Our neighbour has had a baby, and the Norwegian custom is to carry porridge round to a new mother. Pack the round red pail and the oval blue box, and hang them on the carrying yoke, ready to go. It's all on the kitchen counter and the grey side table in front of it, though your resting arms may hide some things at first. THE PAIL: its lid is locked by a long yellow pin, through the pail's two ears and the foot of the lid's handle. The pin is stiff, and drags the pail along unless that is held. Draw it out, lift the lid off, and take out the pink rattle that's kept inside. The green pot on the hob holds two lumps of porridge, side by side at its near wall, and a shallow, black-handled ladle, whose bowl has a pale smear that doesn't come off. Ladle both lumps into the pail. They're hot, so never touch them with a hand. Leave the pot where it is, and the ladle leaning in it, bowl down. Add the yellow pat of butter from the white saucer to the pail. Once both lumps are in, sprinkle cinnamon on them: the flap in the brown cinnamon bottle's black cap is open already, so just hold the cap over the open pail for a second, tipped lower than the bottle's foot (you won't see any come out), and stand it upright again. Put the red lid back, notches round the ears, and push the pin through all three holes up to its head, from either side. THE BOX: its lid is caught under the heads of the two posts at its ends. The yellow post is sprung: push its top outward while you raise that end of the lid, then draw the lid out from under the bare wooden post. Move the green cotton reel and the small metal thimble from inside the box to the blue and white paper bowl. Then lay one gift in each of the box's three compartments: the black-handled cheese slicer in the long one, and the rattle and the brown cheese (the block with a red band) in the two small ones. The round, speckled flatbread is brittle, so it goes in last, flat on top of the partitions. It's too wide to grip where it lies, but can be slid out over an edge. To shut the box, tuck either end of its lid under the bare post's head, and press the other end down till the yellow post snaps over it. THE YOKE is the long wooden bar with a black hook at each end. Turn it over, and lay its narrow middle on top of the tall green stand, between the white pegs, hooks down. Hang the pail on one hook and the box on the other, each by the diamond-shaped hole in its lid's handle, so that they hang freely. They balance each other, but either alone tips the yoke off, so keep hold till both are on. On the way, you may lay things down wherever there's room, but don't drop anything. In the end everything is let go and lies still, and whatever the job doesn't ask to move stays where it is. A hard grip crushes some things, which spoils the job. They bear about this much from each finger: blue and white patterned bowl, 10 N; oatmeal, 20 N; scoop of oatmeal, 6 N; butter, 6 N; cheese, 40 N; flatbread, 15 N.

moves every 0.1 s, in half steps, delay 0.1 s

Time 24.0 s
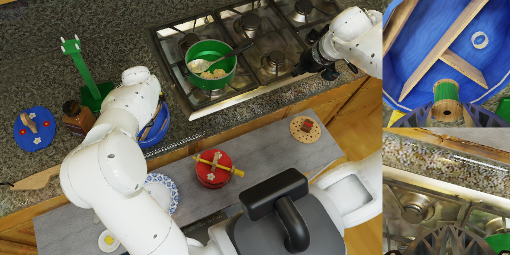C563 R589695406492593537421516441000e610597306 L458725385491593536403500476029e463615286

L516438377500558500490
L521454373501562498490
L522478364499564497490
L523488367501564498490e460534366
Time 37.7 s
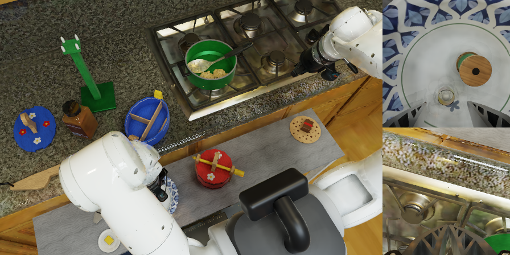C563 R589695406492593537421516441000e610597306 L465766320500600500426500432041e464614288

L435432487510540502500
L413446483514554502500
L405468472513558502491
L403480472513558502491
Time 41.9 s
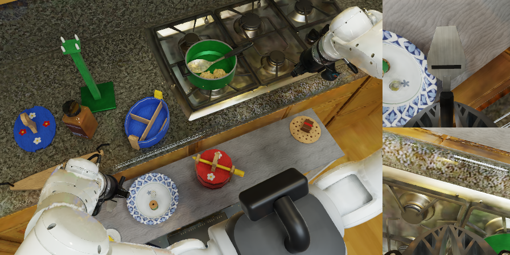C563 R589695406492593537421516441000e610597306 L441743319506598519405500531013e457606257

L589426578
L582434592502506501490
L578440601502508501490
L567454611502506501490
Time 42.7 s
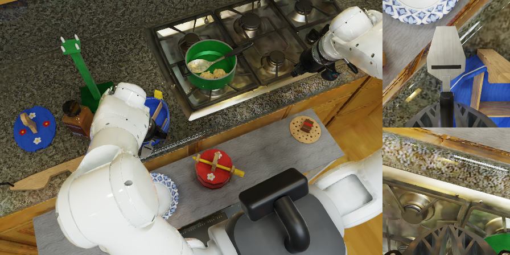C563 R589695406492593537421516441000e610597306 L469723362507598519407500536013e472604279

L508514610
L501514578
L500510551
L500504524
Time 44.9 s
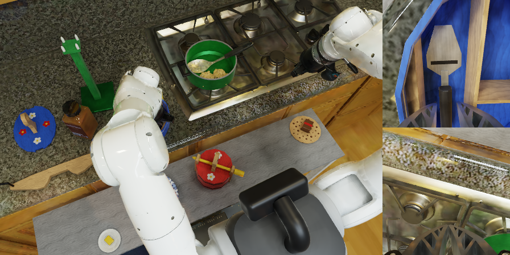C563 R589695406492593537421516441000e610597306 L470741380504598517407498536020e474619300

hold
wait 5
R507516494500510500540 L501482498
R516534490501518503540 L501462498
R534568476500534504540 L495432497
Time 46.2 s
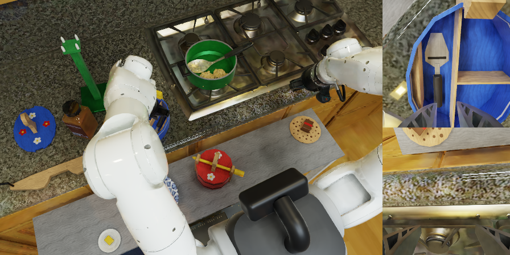C563 R598714401501591542403511478051e608597310 L465725375502598518405496532020e474611291

R558618452498560508500 L413444426506480505500
R555618453498560508500 L408448423508480506500e500458416
R556616451498558508500 L409452421508480506500e505464418
R547602458498550508500 L406458418508478506500
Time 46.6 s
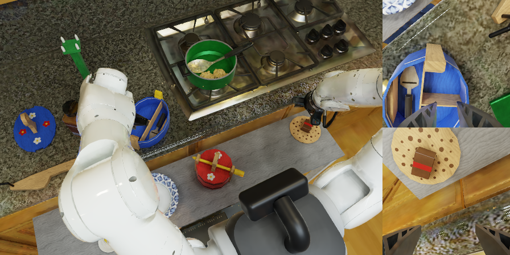C563 R610736394514590540403505522051e609602322 L447714361495597522402491519020e472603275

R540588462498544508500 L405464420508478506500
R525560474499530506500e515536543 L405472420508478506500
R517540484500520504500e506524529 L403476419508478506500
R510520494500508500500 L403482419508478506500
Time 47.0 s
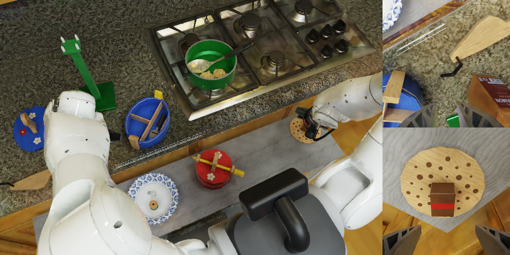C563 R618751387520591535412501548051e614610332 L427708344487596526401486503020e470599260

R504508497 L403488419508478506500
L417492427507480503500
L428494437507482503500
L451494459505488503500
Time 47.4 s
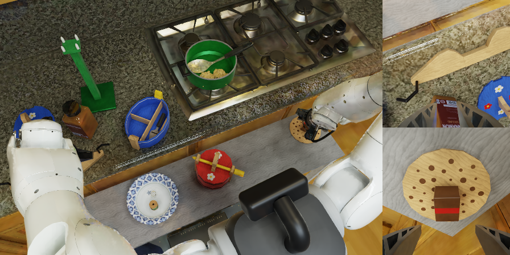C563 R618753387521591535413501550051e614611334 L409706329479594528402482488020e468599249

L467496471504492502500
L485498490
L496498500
L500498504
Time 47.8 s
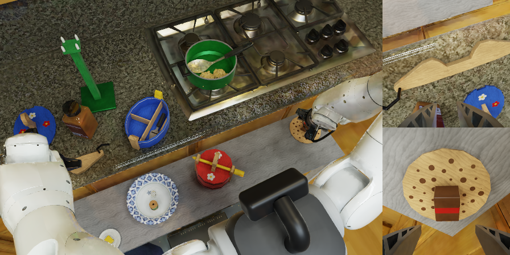C563 R618753387521591535413501550051e614612334 L403706324477593528403481483020e468600245

L501498503
L501498503
L500496504
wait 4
R504516506
R508530511
R510544516
R511550519
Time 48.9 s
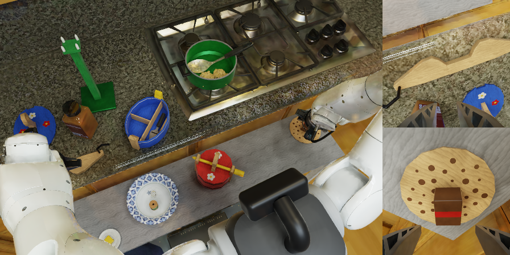C563 R620757388521591535413501550051e615615337 L403705324477593529403481483020e468600245

R511548519
R509544518
R507532514
R505522509
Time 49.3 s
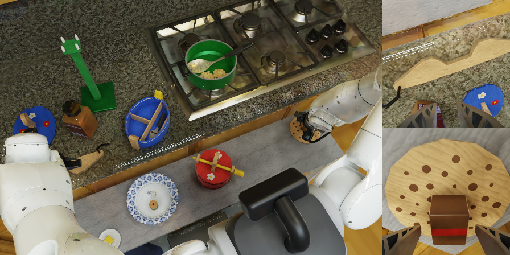C563 R622766392521591535413501550051e617622344 L403705324477593529403481483020e468600245

R502510505502498501472
R499504502502498501472
R500500500500500500484
R501500498500500500491
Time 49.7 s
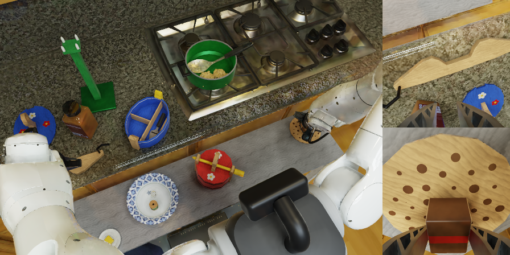C563 R622768393520591536413501549033e617624345 L403705324477593529403481483020e468600245

R501500498500500500491
R501500498500500500491
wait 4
R500478500
R498456499
R478422496495494502490
R456402486488488501490
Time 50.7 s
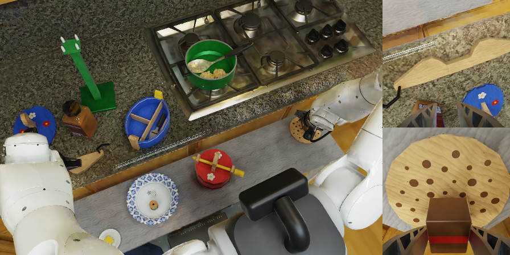C563 R621763391520592534412501548033e616619341 L403705324477593529403481483020e468600245

R431394483484480501490
R413398474479474503490
R399402474480472506490e448442431
R396406477482470505490e450452438
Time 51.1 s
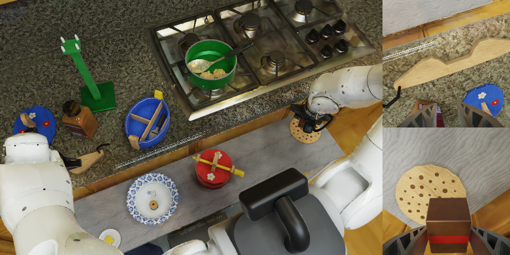C563 R607743385514597521406505535033e609605328 L403705324477593529403481483020e468600245

R390418481486468502490
R380426487492466503490
R369444491497464505490
R364456493504464506490
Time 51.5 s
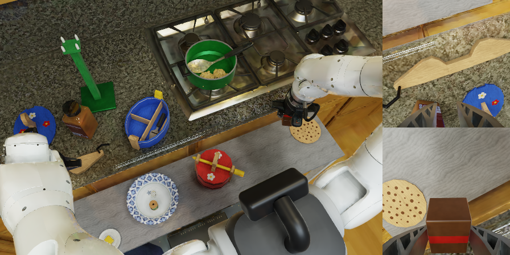C563 R584728379507599513401505512033e600598319 L403705324477593529403481483020e468600245

R359474498508464506490
R356484500513464506490
R354494499514464507490
R354496499517464506490
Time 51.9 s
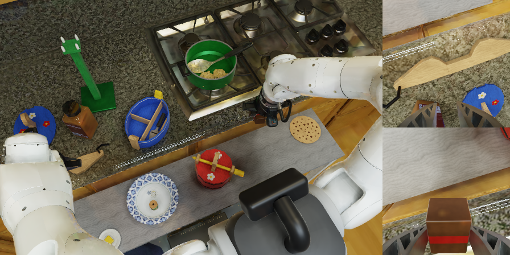C563 R556724378499598520401501488033e592597317 L403705324477593529403481483020e468600245

R356498500517464506490
R354498499514464507490
R352498503513464506490
R353498508513464506490e426518511
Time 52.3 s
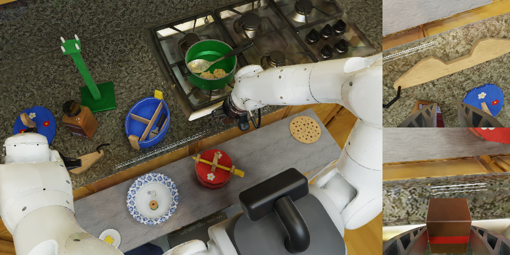C563 R528724379489595529407500464033e580598319 L403705324477593529403481483020e468600245

R353498512513466506490e424524515
R355498516511468505490
R355498522506468505490
R356498524505468504490
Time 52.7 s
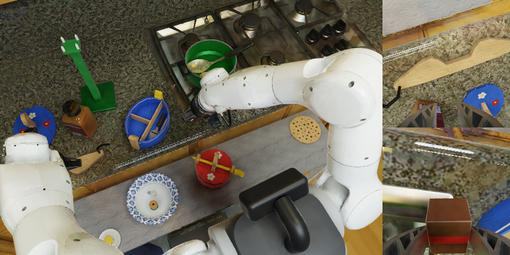C563 R500724381479592532418501443033e566604323 L403705324477593529403481483020e468600245

R356498533503470504490
R355498535501470503490
R371496534501474503490
R384496529501478503490
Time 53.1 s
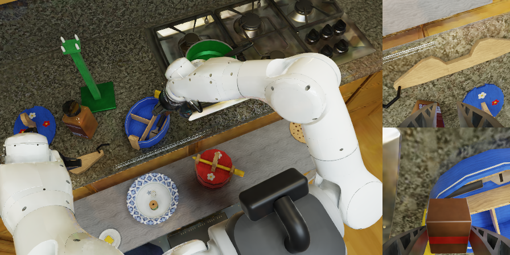C563 R473724388472592528432501427033e553616331 L403705324477593529403481483020e468600245

R416496522501484503490
R441496516500490504490e484548528
R473496509e499526521
R487496500
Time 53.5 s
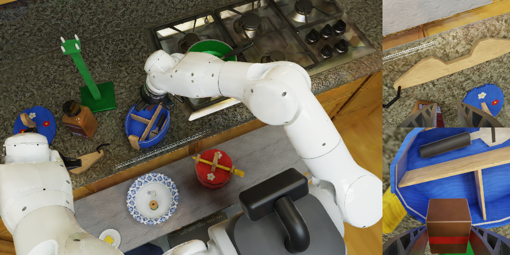C563 R459724392469591525440502420033e546626336 L403705324477593529403481483020e468600245

R494496499
R496496500
R496496498
hold
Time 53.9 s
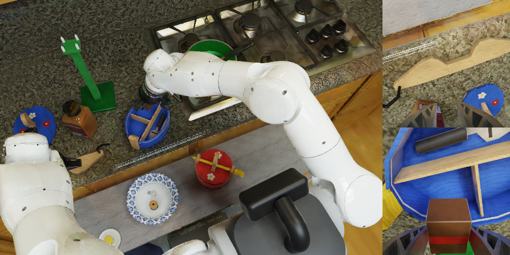C563 R458724392468591525440501420033e546627337 L403705324477593529403481483020e468600245

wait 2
R501514503
R503530504500502500490
R504546500
R503552499
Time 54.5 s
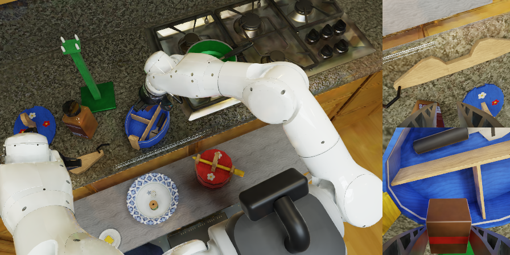C563 R458727392467591525440500420033e546629338 L403705324477593529403481483020e468600245

R502552496e501528521
R503550499e502528523
R500536496
R500526496
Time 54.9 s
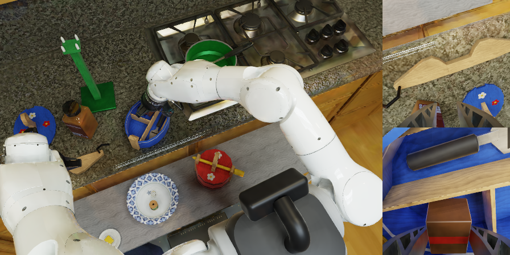C563 R458736392468591525439501420033e546633341 L403705324477593529403481483020e468600245

R498512499
R500506500
R500502500503500499514
R500502500503500499506
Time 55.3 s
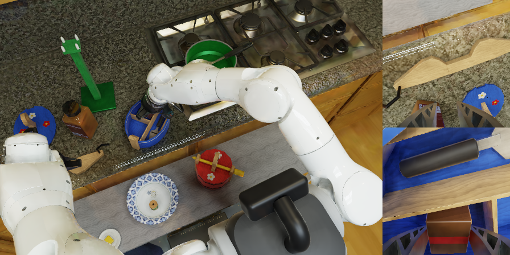C563 R458738392468591525439500420035e545635341 L403705324477593529403481483020e468600245

Re506504507
Re506504507
hold
hold
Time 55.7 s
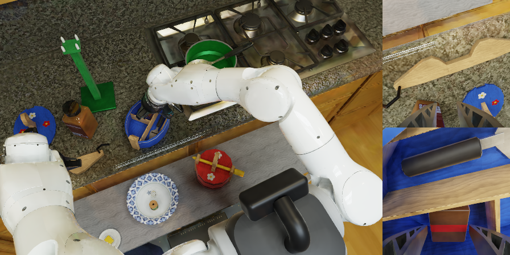C563 R458738392468591526439501420039e546635342 L403705324477593529403481483020e468600245

hold
hold
hold
hold
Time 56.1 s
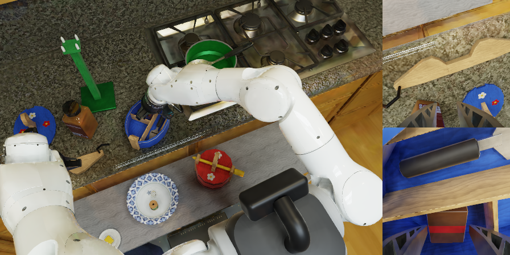C563 R458738392468591526439501420039e546635342 L403705324477593529403481483020e468600245

hold
R502482501 L523504502498504499515
R503462499 L544506505496506498515
R516444494500496504500 L585510512493510497508
